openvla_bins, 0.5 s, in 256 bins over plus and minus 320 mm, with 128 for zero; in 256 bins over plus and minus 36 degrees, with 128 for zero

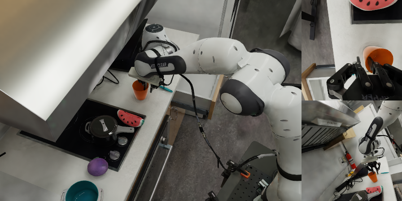R -11 -55 1340, -7 63 77, -92 -34 20, 28. Camera 1243, 0 -65 -76

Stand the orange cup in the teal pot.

128 128 128 127 128 128 0
